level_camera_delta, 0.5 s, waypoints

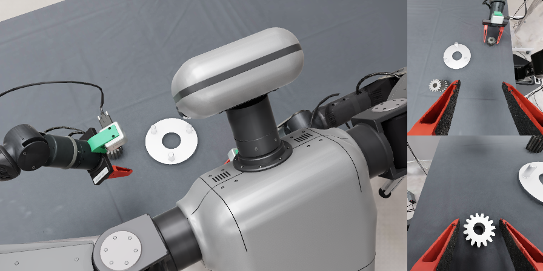R 69 1165 519, -74 61 -27, -34 0 94, 59. L -176 960 470, 57 77 28, 45 0 -89, 61. Camera 1188, 0 88 48, 100 0 0

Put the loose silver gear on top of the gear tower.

R500507499500500500441 L500500500500500500501
